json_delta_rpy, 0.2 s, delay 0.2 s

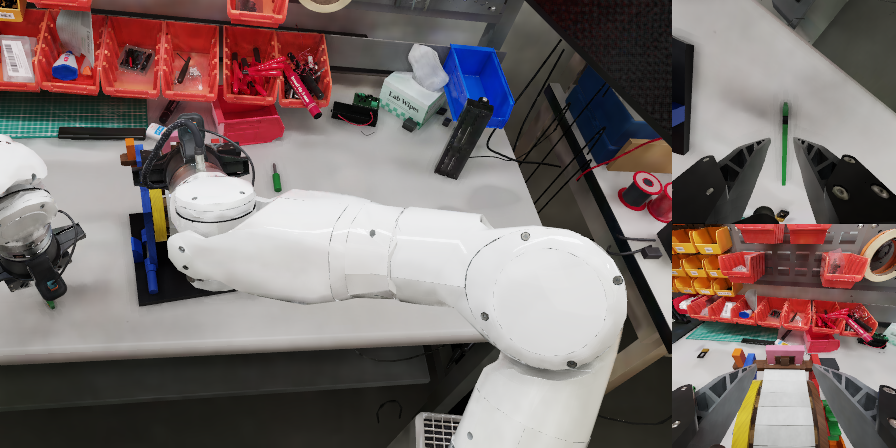R 552 94 230, 83 26 -50, 30 -95 0, 65. L 434 296 54, 18 14 -97, -65 76 -1, 26. Camera -15 -8 858, 60 -15 -79, 0 -98 18

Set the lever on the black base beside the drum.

{"right": {"grip": 0.77}, "left": {"position": {"x": -0.1, "y": 0.5, "z": -0.3}, "rotation": {"roll": 0.1, "pitch": 0.0, "yaw": -0.1}}}
